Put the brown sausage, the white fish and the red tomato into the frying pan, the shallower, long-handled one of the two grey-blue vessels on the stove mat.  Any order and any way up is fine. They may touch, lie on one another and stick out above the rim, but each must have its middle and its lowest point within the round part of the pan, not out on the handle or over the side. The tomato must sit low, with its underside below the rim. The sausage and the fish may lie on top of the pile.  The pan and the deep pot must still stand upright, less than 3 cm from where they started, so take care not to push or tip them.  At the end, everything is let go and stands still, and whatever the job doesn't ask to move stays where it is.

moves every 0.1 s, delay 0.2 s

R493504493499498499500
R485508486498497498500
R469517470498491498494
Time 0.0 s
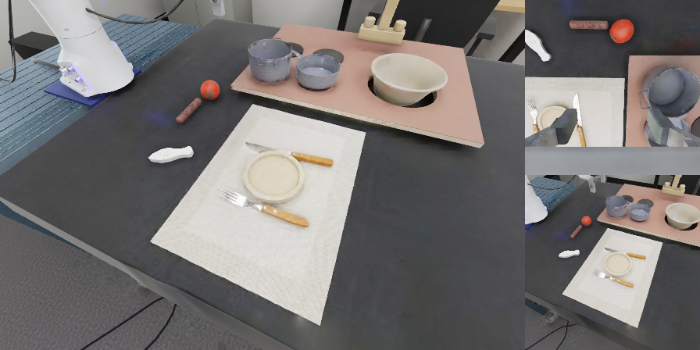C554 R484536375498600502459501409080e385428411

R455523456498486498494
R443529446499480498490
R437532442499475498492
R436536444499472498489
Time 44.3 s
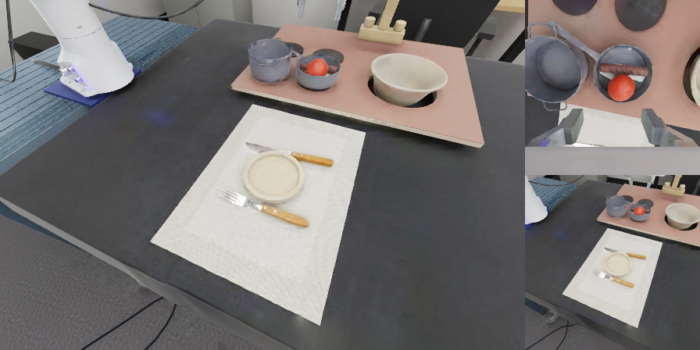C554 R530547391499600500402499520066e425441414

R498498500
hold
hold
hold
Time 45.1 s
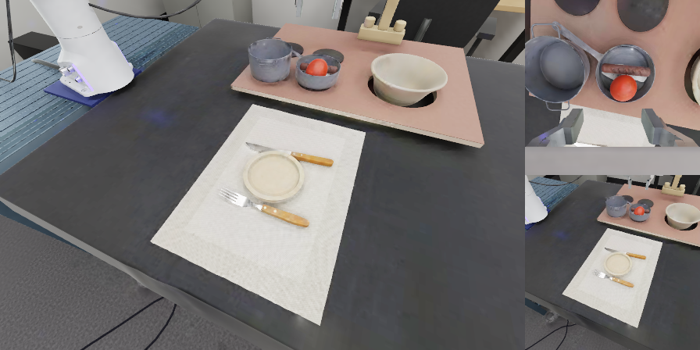C554 R529547391499600500402500520066e424441415

hold
hold
hold
hold
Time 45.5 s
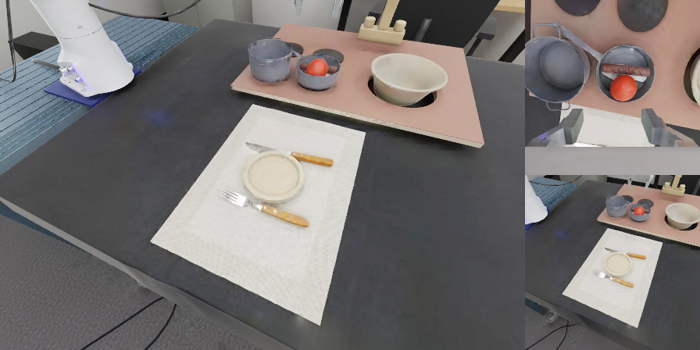C554 R529546391500600500402500520066e423440415

hold
hold
hold
hold
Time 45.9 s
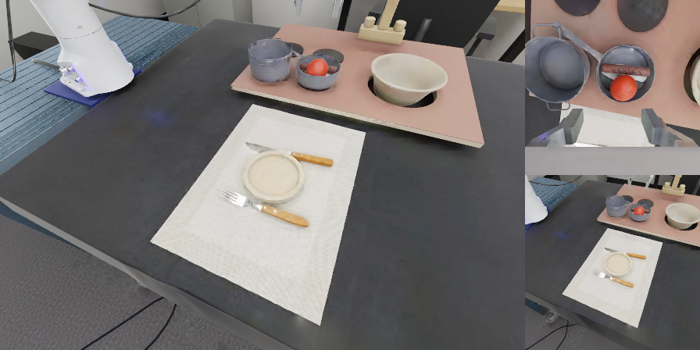C554 R529546391500600500402500520066e423440415

done
